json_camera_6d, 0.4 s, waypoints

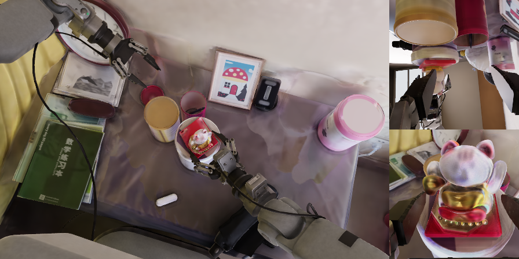R 17 31 899, -55 -57 61, 79 -58 17, 82. L -121 -147 930, 73 59 35, 54 -81 24, 59. Camera 1090, 0 -28 -96
{"right": {"position": [0.017, 0.031, 0.899], "rotation": [-0.254, -0.577, -0.776, 0.793, -0.584, 0.174], "gripper": 0.082}, "left": {"position": [-0.121, -0.147, 0.930], "rotation": [-0.418, -0.015, 0.908, 0.542, -0.807, 0.236], "gripper": 0.059}}

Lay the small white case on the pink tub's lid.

{"right": {"position": [0.035, 0.074, 0.875], "rotation": [-0.298, -0.568, -0.767, 0.755, -0.632, 0.175], "gripper": 0.076}, "left": {"position": [-0.121, -0.147, 0.930], "rotation": [-0.418, -0.016, 0.908, 0.542, -0.807, 0.235], "gripper": 0.060}}
